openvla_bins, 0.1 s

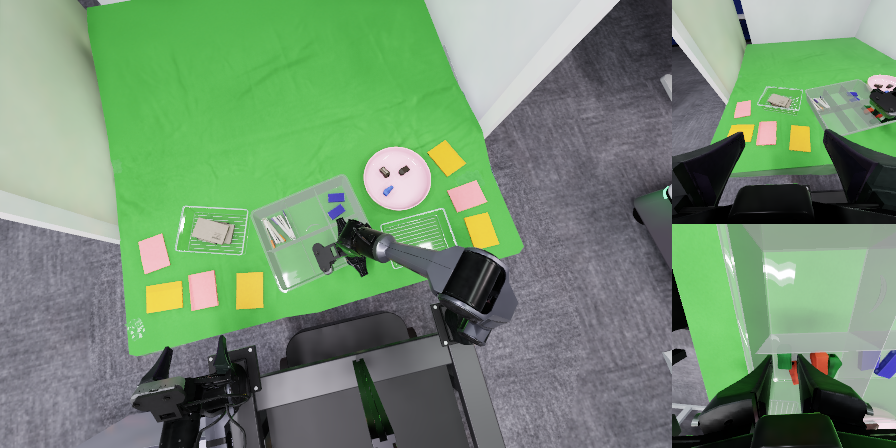R 40 76 849, 1 22 97, -39 -89 21, 30. L -284 245 592, -18 -70 69, 98 -18 8, 100. Camera 884, 0 -22 -97

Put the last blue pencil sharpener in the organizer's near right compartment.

128 128 128 128 128 128 77 128 128 128 128 128 128 255
